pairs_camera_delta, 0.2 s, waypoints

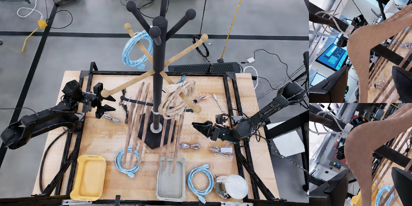R 183 102 844, -96 -27 9, 12 -10 99, 46. L -194 9 884, 96 24 -16, -11 82 56, 46. Camera 1026, 0 -42 -91

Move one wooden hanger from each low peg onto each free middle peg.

R: position x=+0 y=-2 z=-4 rotation rx=-2.7 ry=-1.0 rz=+1.6 grip=-1 | L: position x=-2 y=-5 z=-9 rotation rx=+3.9 ry=+3.0 rz=+0.4 grip=+1
